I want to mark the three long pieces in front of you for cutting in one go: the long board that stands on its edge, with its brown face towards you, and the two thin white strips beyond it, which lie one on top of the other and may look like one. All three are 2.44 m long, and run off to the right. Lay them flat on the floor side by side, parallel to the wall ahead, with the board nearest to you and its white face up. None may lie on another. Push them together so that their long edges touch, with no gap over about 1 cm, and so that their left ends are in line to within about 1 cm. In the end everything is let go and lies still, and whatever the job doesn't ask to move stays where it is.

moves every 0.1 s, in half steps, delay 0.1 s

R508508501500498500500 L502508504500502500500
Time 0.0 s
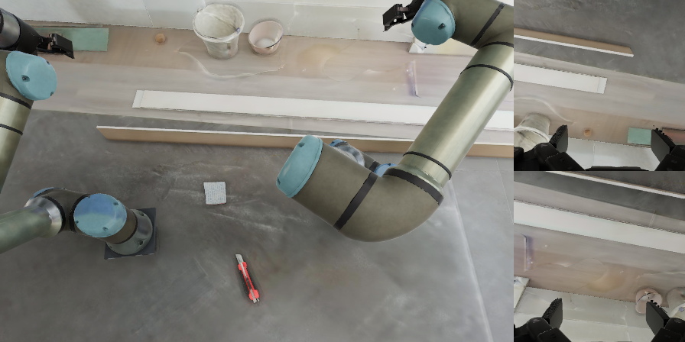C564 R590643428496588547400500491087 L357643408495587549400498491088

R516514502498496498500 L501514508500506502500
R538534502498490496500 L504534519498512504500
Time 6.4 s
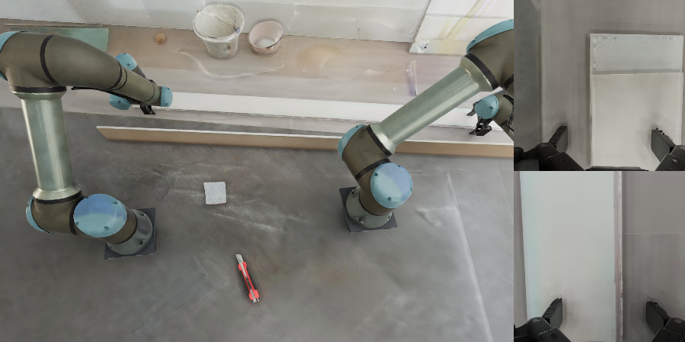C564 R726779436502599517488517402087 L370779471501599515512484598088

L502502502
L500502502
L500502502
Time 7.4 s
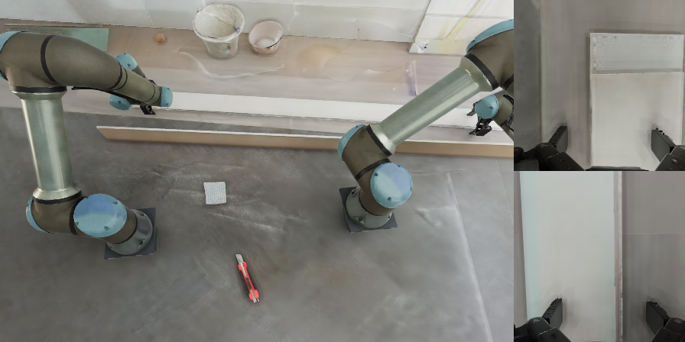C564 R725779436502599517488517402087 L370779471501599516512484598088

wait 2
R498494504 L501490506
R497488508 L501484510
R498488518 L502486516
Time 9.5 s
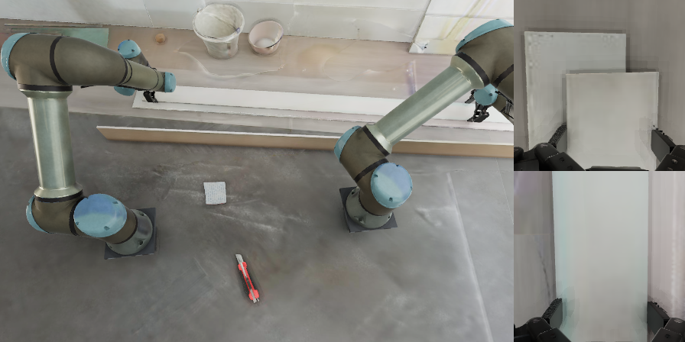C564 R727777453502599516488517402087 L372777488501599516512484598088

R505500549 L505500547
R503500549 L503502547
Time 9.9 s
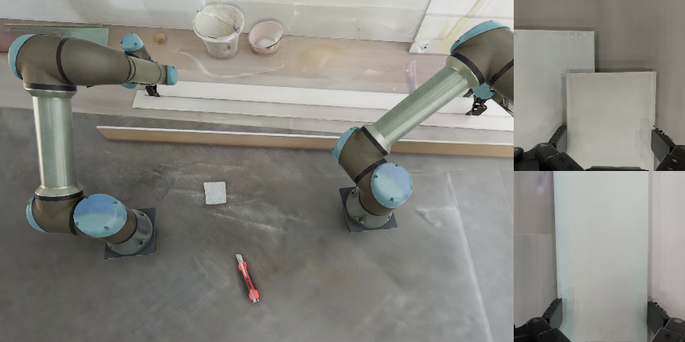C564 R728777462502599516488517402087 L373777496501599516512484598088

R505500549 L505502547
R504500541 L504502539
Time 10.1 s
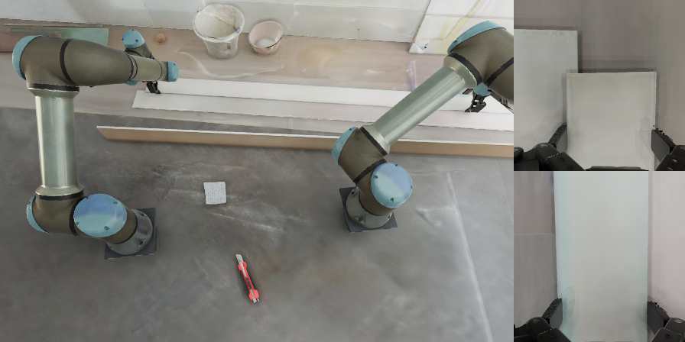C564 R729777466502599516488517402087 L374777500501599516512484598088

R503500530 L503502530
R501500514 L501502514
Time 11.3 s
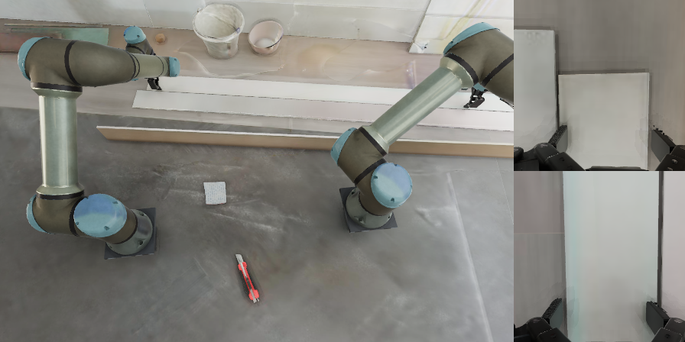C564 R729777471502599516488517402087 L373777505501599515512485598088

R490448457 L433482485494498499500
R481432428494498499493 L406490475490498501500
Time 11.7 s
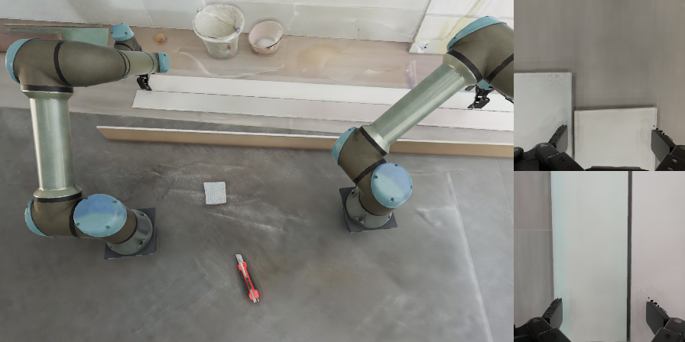C564 R726769462502599514489514402084 L361775502501599511511489599088

R466426380488498501493 L393502467486498503500
R464428376488498501487 L406512471488498503500
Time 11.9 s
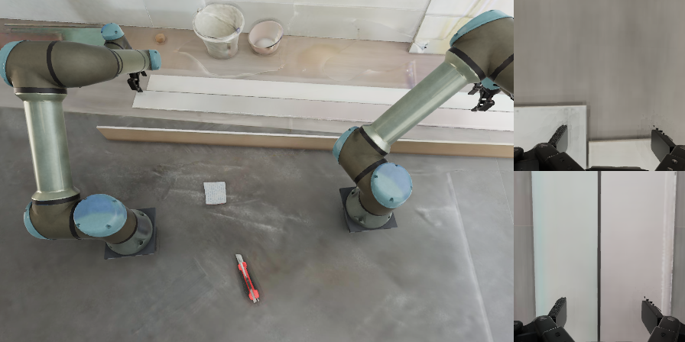C564 R723762451501599510490510401077 L351775499501600506511494599088

R464430376488496501493 L418518476488498501500
R464438376490496501487 L451528489494500499500
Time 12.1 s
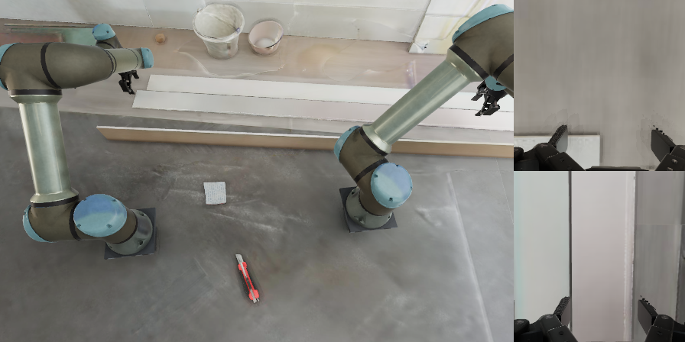C564 R719756440500600506491506401070 L342776496500600502510498599088

R462448374490496499493 L472532495
R461466369494498499487 L502528500
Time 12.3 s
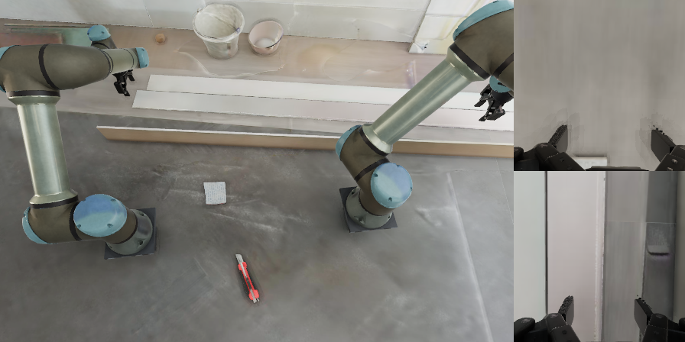C564 R716750429500600503492503400064 L338778495500600500510500600088

R459480367496500500493 L514516497
R462492378498500500489 L528506497
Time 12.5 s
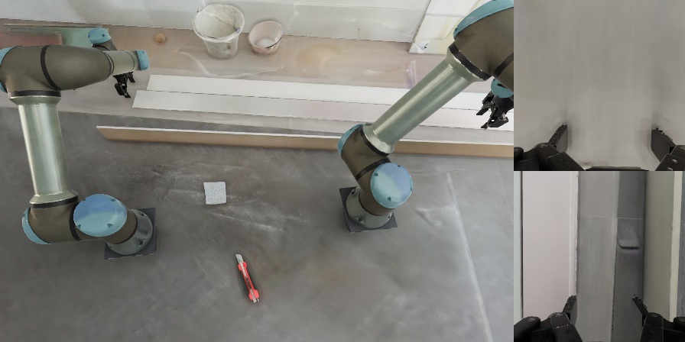C564 R712748417500600500493500400057 L338780495500600500510500600088

R466498392500500500495 L535504495
R477500423500500498494 L536500498
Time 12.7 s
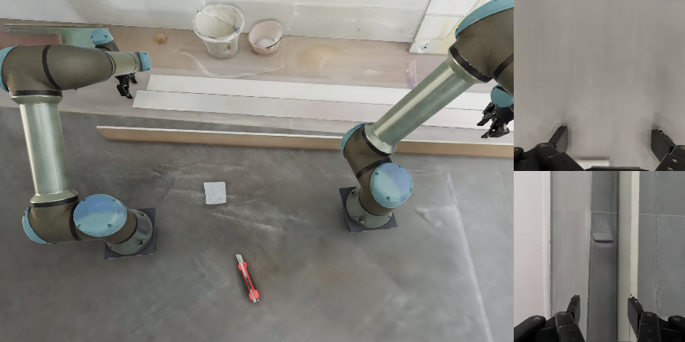C564 R708747406500600500493500400052 L340781494500600500510500600088

R485500446 L538498498
R492498477 L538498498
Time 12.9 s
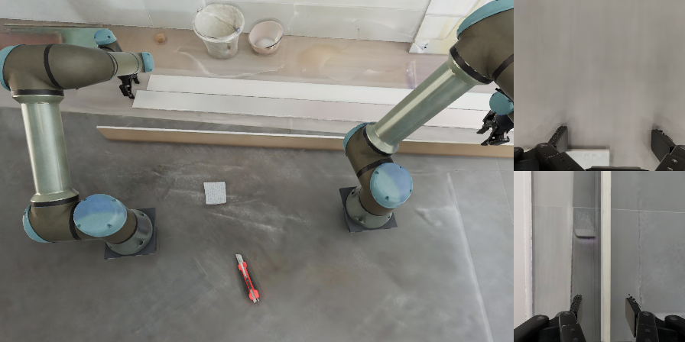C564 R706748399500600500492500400049 L343781494500600500510500600088

R497498490 L538496498
L538498498
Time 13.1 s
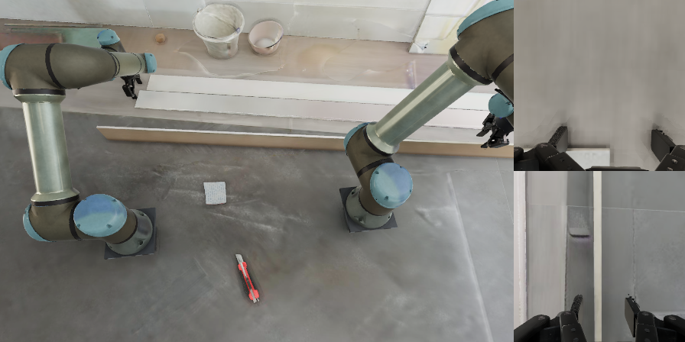C564 R706748397500600500492500400048 L346781494500600500510500600088

L540498498
L532498497
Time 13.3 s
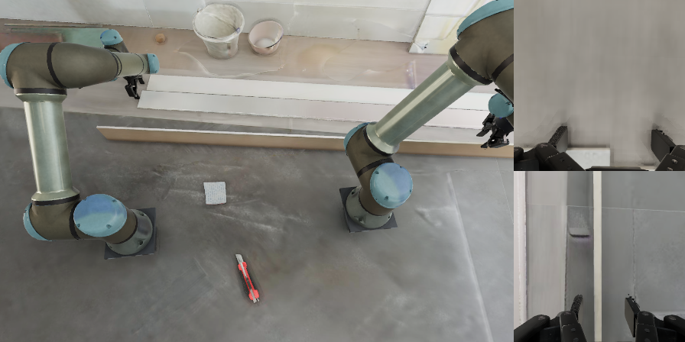C564 R706748397500600500492500400048 L350781493500600500510500600088

L526498499
L514498499
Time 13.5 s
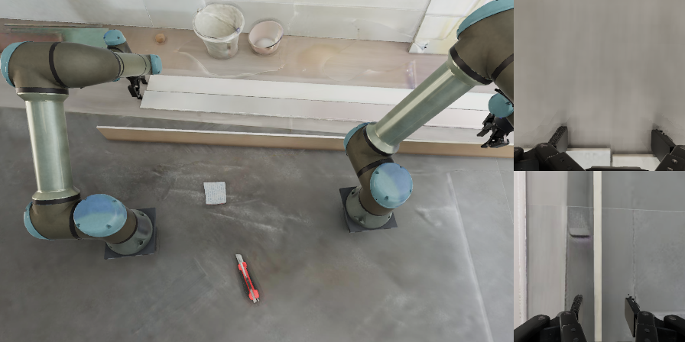C564 R706748397501600500492500400048 L352781493500600500510500600088

L508498501
hold
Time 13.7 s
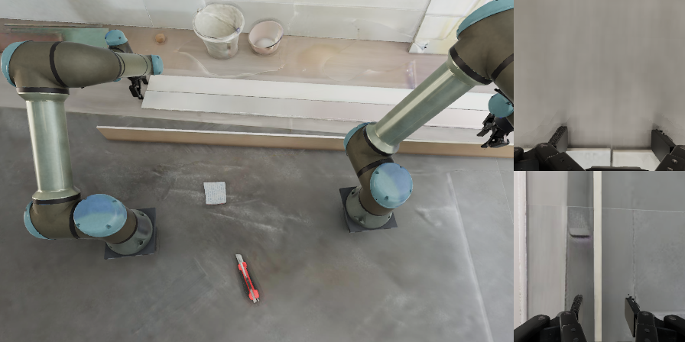C564 R706748397501600500492500400048 L353781493500600500510500600088

L502498502
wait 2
L498492500
L494484499
L488464483
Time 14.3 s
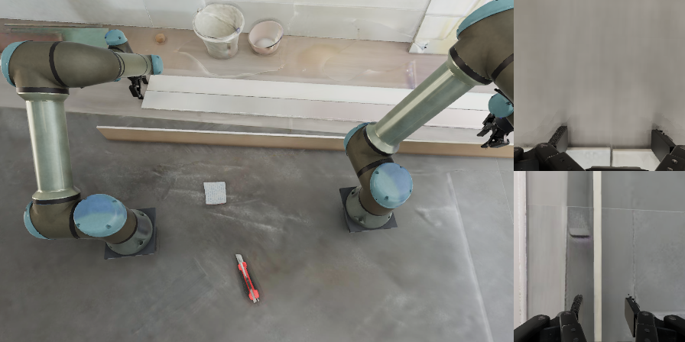C564 R706748397501600500492500400048 L353781493500600500510500599088

L483452466
L484434438498498500493
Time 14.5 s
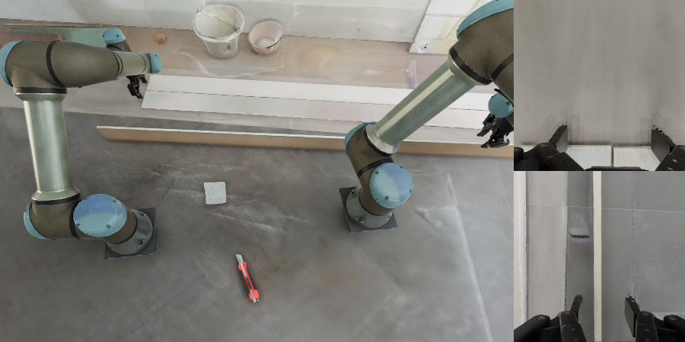C564 R706748397501600500492500400048 L352777491500600500510500599088

L486428422498498500493
L490422399500498500486
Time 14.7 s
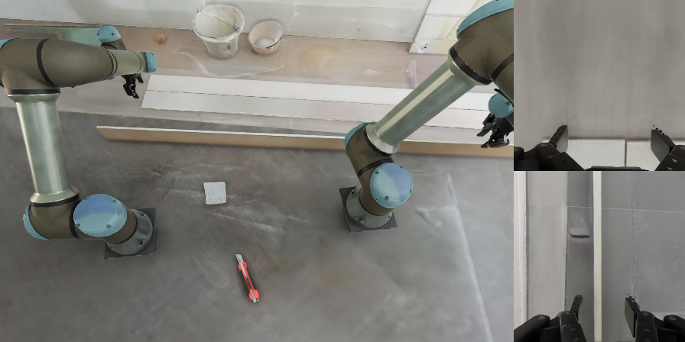C564 R706748397501600500492500400048 L351771486500600500510500600084

L493422391500498500493
L495420385500498500486
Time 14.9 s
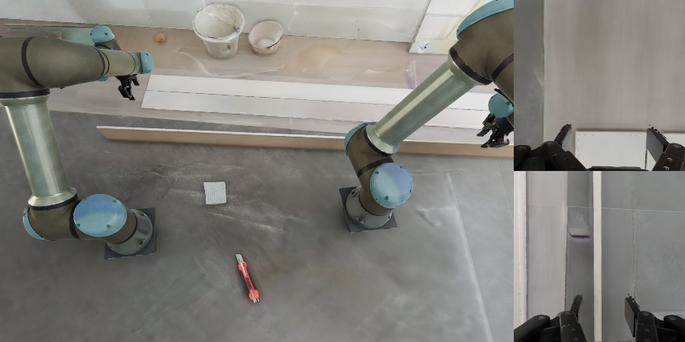C564 R706748397501600500492500400048 L350764476500600500509500600077

L495422387500498500493
L496434381500498500487
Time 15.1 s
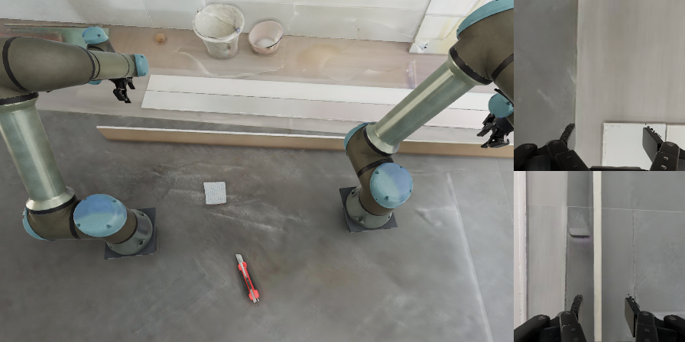C564 R706748397501600500492500400048 L350757466500600500509500600070

L496444377500498500494
L496466373500498500488
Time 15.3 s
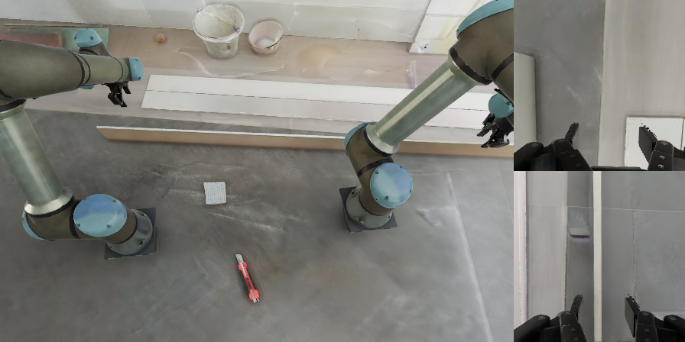C564 R706748397501600500492500400048 L350751455500600500508500600063

L497480369500500500494
L496496379500500500490
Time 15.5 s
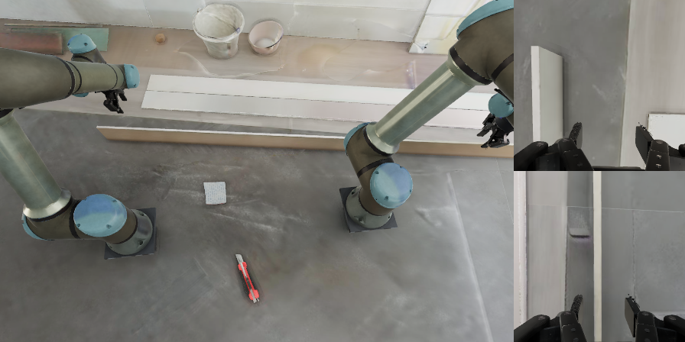C564 R706748397501600500492500400048 L350748443500600500508500600057

L497500393
L497504427500498500495
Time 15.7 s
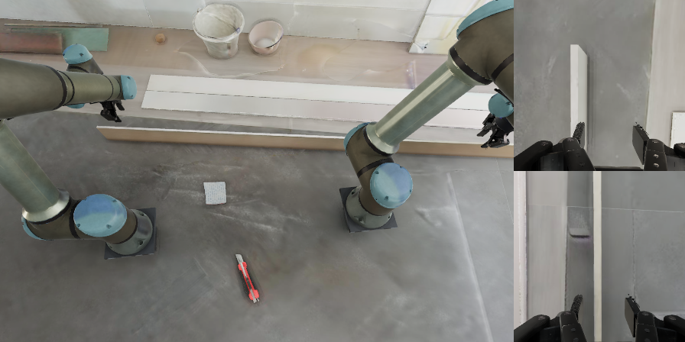C564 R706748397501600500492500400048 L349747432500600499508501600052

L497502449
L498502478
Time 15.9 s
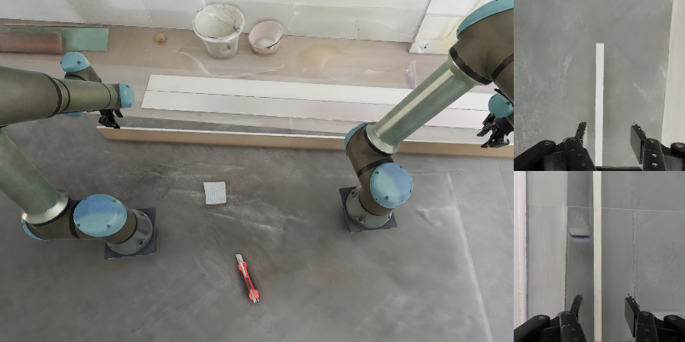C564 R706748397501600500492500400048 L349748426500600499508501600050

L499502490
hold
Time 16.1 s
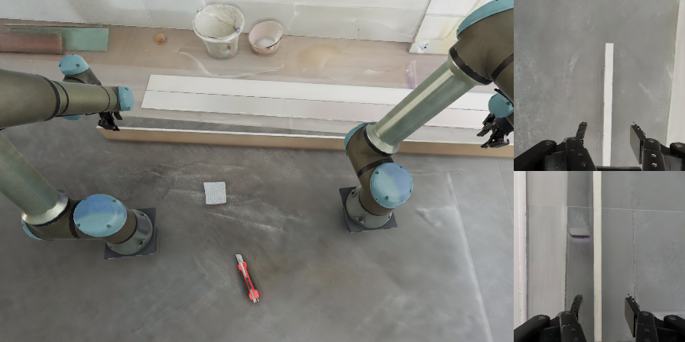C564 R706748397501600500492500400048 L349748424500600500507500600049

hold
R500508504 L498510498
R501516506 L500518498
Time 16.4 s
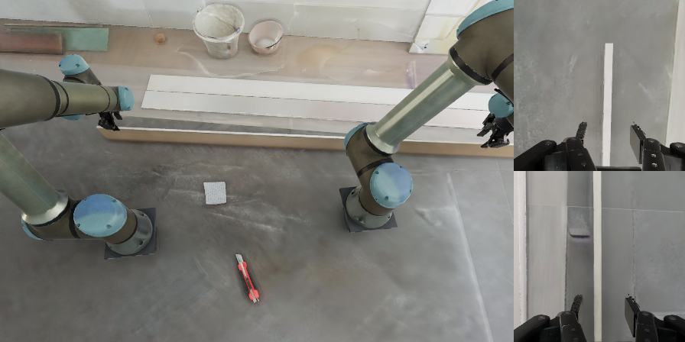C564 R706748397501600500492500400048 L349748424500600500507500600049

R501532510500498502491 L500534498500500500490
R499544512500498502491 L500544500500500500490
